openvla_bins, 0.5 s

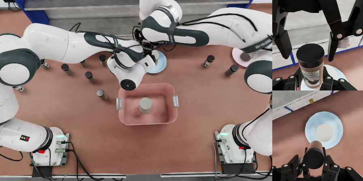R 59 -251 953, 0 34 94, 93 34 -13, 63. L 63 -227 1006, 28 -59 76, 95 30 -12, 43. Camera 1045, -1 -35 -94

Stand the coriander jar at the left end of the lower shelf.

127 126 122 128 128 128 181 93 122 130 128 125 122 8
